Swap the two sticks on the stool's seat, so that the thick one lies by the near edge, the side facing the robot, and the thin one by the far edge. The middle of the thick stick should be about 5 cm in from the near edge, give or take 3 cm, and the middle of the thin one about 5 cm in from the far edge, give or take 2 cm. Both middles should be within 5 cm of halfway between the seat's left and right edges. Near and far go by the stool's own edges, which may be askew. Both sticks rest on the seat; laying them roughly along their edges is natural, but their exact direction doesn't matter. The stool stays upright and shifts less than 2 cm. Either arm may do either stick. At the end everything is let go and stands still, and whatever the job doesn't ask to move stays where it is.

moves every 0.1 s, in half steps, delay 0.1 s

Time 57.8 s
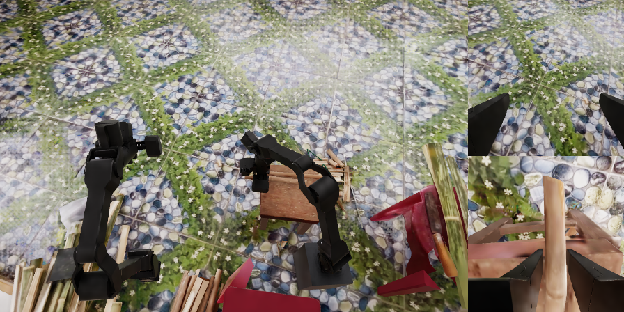C560 R522746364501600501513499599020 L417677368495564577600499507086

R500502500500500500489
R500492500500500500493
R502482500500500500489
R500464500500500500493
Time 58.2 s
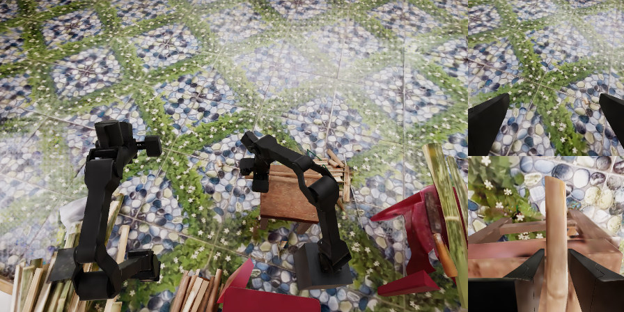C560 R522746364501600501513499599018 L417677368495564577600499507086

R498452500500500500493
R498466500500500500493
R500488500
hold
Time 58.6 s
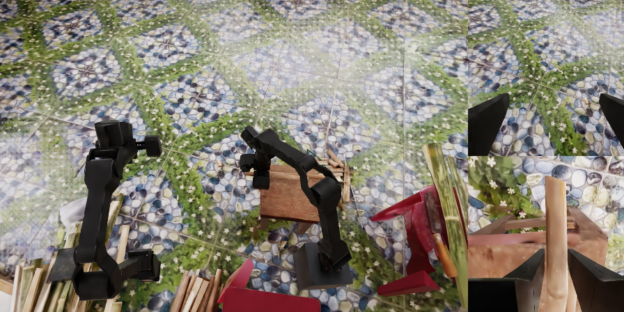C560 R522739364501600501513499599018 L417677368495564577600499507086

hold
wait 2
R513492471
R526486442
R540492411500502502490
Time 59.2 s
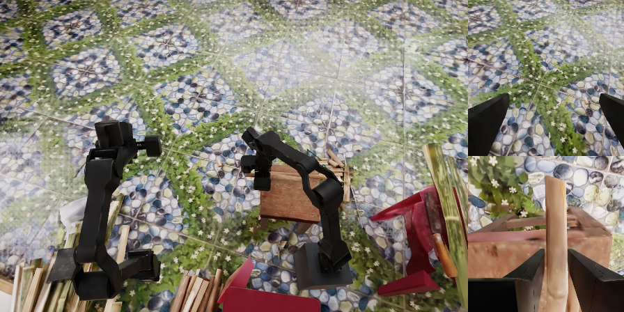C560 R524738361501600501513499599018 L417677368495564577600499507086

R547502394
R543516403500504500490
R536522418
R519530458
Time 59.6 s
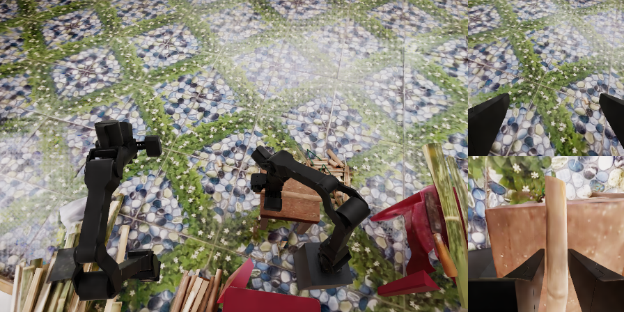C560 R533739342501600501515499599018 L417677368495564577600499507086

R506534487
R498528502
R500522500
R500514500
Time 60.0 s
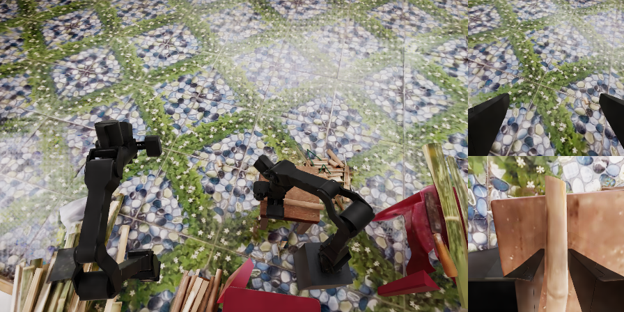C560 R534744338501600501515499599018 L417677368495564577600499507086

R500508500
R500502500500500500521
R500500500500500500521
R500500500500500500516
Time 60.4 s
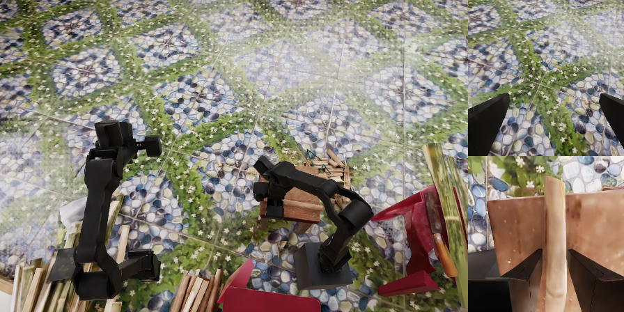C560 R534746338501600501515499599031 L417677368495564577600499507086

hold
hold
hold
R500488500
R500476500
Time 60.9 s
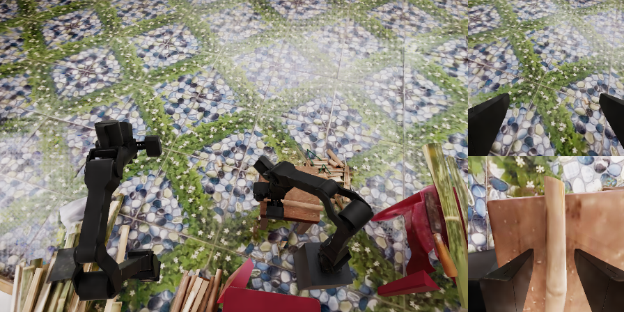C560 R534745338501600501515499599038 L417677368495564577600499507086

R504444499
R508420499
R524400496500500502520
R541394492500500500520
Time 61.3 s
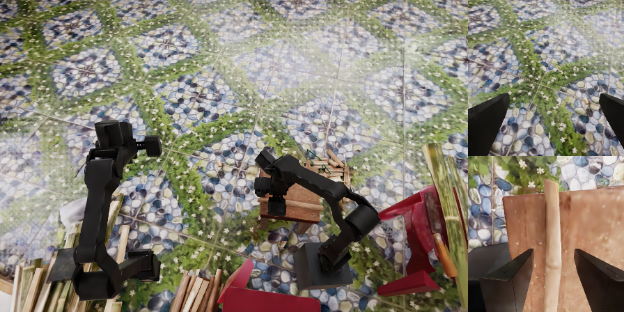C560 R535733338501600501516499599043 L417677368495564577600499507086

R541416492500500500520
R535442493500500500508
R518474497500500500505
R506490499
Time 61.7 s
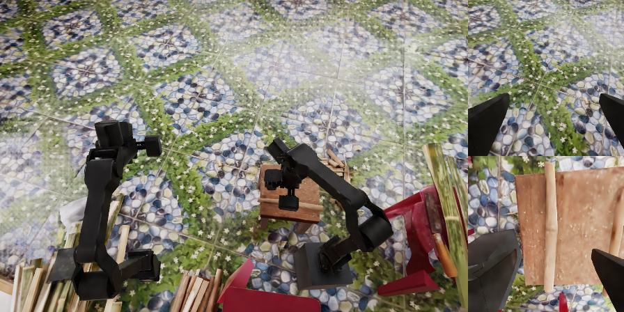C560 R543718337501600501516499599069 L417677368495564577600499507086

hold
hold
hold
hold
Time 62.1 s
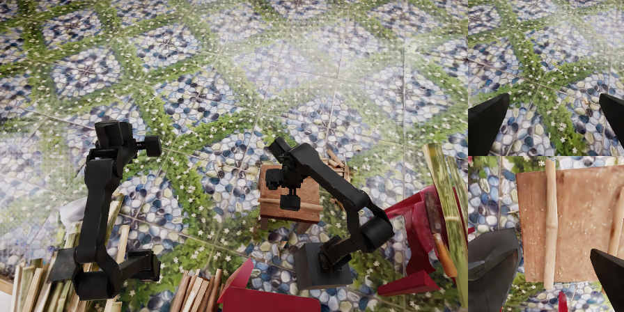C560 R543718337501600501515499599068 L417677368495564577600499507086

hold
hold
hold
hold
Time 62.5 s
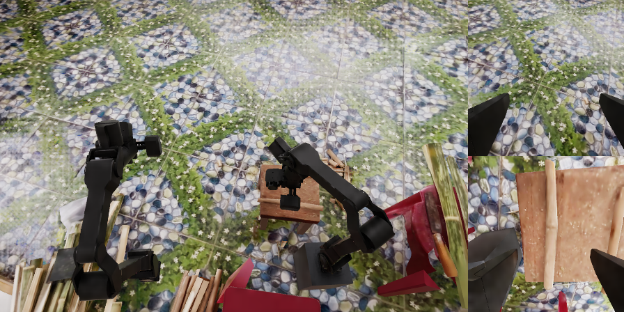C560 R543718337501600501515499599068 L417677368495564577600499507086

hold
hold
hold
hold
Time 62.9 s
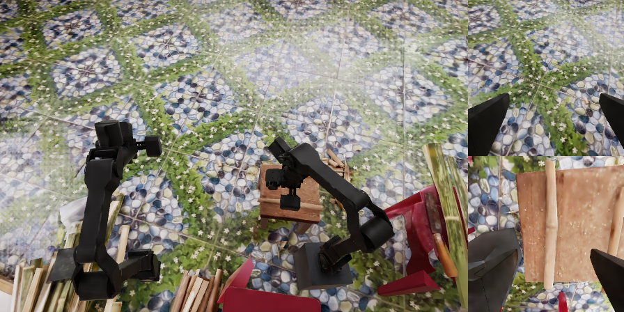C560 R543718337501600501515499599068 L417677368495564577600499507086

hold
hold
hold
hold
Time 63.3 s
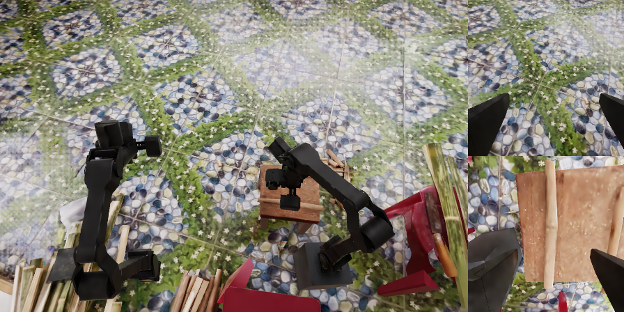C560 R543718337501600501515499599068 L417677368495564577600499507086

done
